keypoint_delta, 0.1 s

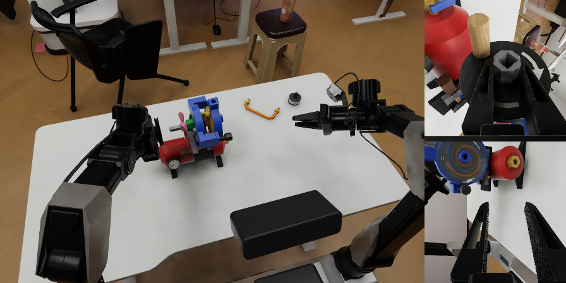R 245 617 496, -88 38 27, 43 89 16, 34. L -164 633 465, 6 68 73, -18 -71 68, 22. Camera 805, 0 82 57, 100 0 0

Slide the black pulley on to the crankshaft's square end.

R500500500502504501498496499 L509500503504516485496485515
